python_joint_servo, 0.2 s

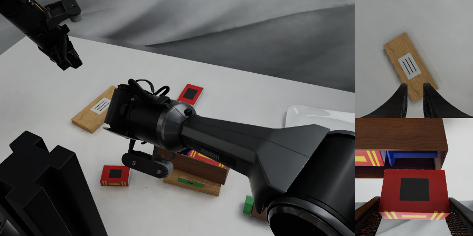R joints 67 114 -88 -42 61 -90, 287 59 168, 64 -2 -77, 5 100 2, 64. L joints 21 92 -73 -20 58 66, 370 324 217, 40 -20 -89, -67 -73 -13, 15. Camera -100 -86 616, 66 23 -72, 32 -95 0
right.servo_j([1.173, 1.996, -1.540, -0.741, 1.067, -1.577])
right.gripper.move(0.064)
left.servo_j([0.359, 1.598, -1.273, -0.343, 1.020, 1.145])
left.gripper.move(0.015)

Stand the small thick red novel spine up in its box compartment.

right.servo_j([1.178, 2.009, -1.532, -0.745, 1.072, -1.572])
right.gripper.move(0.053)
